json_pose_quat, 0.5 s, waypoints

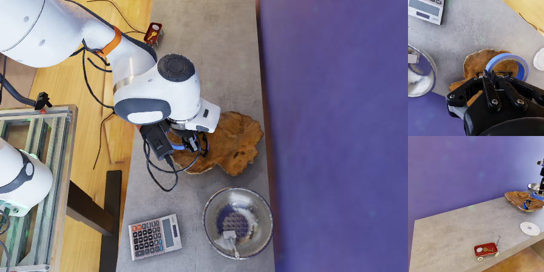R 465 68 133, 0 1 -100, -42 91 1, 12. Camera 492 -321 937, 3 45 -89, 100 -7 0
{"arm": {"position": [0.465, 0.068, 0.133], "rotation": [0.002, -0.217, 0.976, 0.006], "gripper": 0.012}}

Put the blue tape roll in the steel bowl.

{"arm": {"position": [0.577, -0.109, 0.136], "rotation": [-0.001, -0.186, 0.983, 0.000], "gripper": 0.000}}
